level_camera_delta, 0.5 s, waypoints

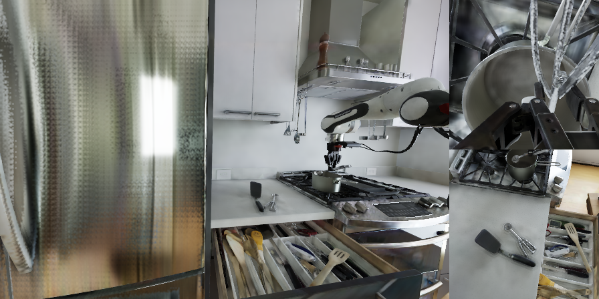R 677 186 934, -2 100 0, -91 -1 -41, 29. Camera 380, 0 9 100, 100 -3 0

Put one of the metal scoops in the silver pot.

R498568519481501490471
